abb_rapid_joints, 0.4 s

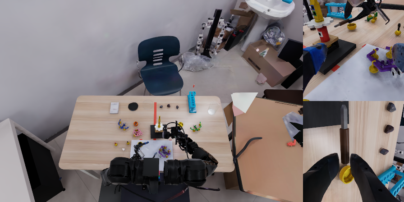R joints 22 32 -53 74 -28 16 -15, 362 -111 72, 67 26 -69, 72 1 70, 9. L joints -3 -27 61 51 -16 1 -64, 213 30 98, 63 -77 6, -76 -64 -12, 80. Camera -139 9 1249, 53 2 -85, 1 -100 -2
T_ROB_R: MoveAbsJ [21.7,32.4,-52.7,74.4,-27.9,15.5,-15.3], vmax, fine, tool0;
T_ROB_R: g_MoveTo 9.2;
T_ROB_L: MoveAbsJ [-2.6,-27.1,60.9,50.8,-16.2,0.8,-63.9], vmax, fine, tool0;
T_ROB_L: g_MoveTo 79.8;

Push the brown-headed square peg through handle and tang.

T_ROB_R: MoveAbsJ [21.8,30.3,-53.3,74.6,-28.5,15.1,-16.9], vmax, fine, tool0;
T_ROB_R: g_MoveTo 0.0;
T_ROB_L: g_MoveTo 80.1;
